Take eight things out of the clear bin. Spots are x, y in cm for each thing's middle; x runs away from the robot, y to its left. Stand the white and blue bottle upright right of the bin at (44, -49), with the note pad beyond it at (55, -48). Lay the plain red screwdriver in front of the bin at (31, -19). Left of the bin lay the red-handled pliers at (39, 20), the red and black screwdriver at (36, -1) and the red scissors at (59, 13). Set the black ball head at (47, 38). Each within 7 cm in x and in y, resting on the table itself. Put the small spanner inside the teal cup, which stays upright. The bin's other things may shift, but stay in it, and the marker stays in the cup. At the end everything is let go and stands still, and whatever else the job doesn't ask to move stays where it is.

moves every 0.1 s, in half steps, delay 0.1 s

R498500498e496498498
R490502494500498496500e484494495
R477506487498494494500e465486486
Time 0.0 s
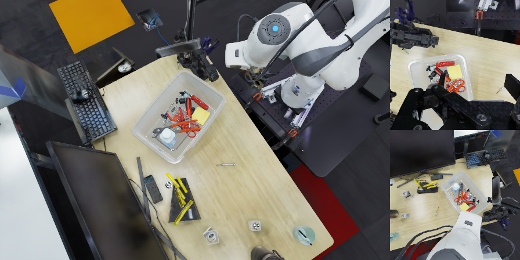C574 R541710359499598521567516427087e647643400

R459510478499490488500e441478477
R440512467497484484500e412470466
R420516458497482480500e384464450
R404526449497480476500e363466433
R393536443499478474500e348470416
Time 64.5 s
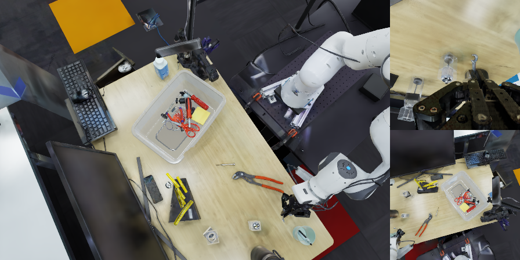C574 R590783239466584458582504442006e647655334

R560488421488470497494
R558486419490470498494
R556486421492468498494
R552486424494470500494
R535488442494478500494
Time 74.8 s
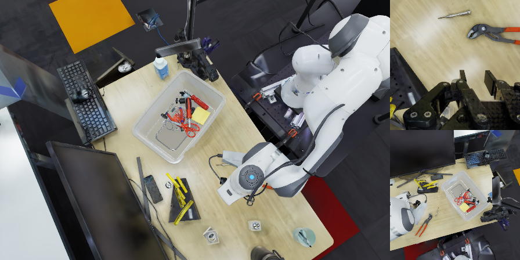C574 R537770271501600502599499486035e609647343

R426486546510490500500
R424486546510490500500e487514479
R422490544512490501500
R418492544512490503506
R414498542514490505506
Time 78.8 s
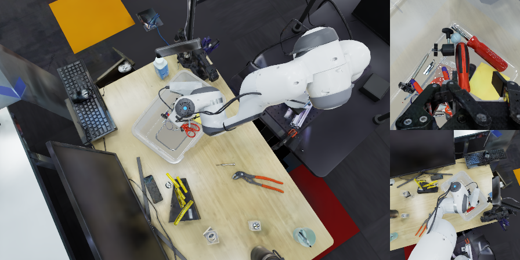C574 R492792364502592539600497500056e585659338

R474514495500492506500
R472510491500492506500
R473510489500492506500
R473510489500492506500
R473510489500492506500
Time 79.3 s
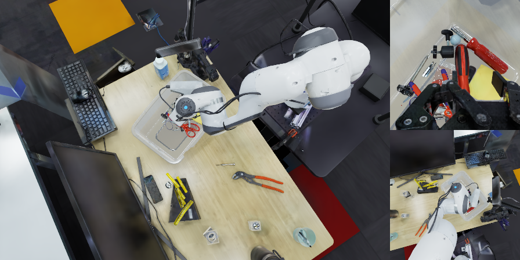C574 R492793365501592539600498501056e584660337

R476508491500494504500
R482506495
R486502495
R490500496
R494498496
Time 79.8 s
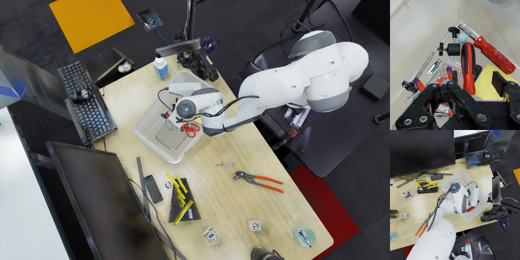C574 R490794364498592540600500504056e584661336

hold
hold
hold
hold
hold
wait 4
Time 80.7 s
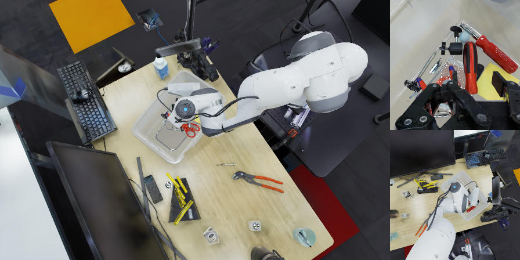C574 R489794364498592539600500504056e583662336

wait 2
R502516504500498500493
R502534510500496500493
R501556520500494500488
R499572530500494502495
R498578536502496502495
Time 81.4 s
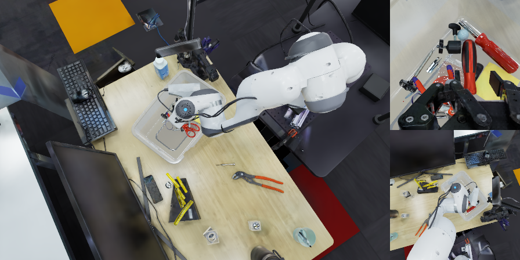C574 R490798364499592538600499505046e582663336

R498578538
R496566532
R495552524
R493532514
R492516508
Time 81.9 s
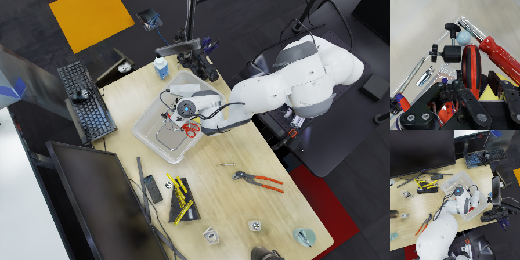C574 R491810370500592539600498505044e576669334

R490506502
R490502502
R490502502
R492502502
R494504504
